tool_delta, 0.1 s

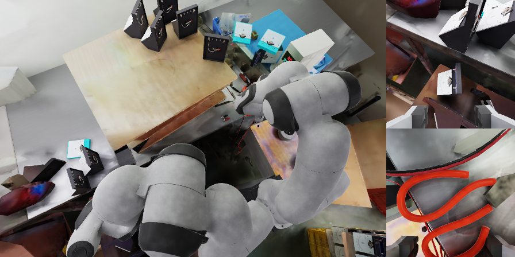R 353 1002 477, 10 99 -1, 3 0 100, 63. L -411 888 -77, -34 91 25, 58 0 82, 46. Camera 1014, 0 94 33, 100 0 0

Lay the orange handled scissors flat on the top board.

R500500500500500500496 L500500500500500500501
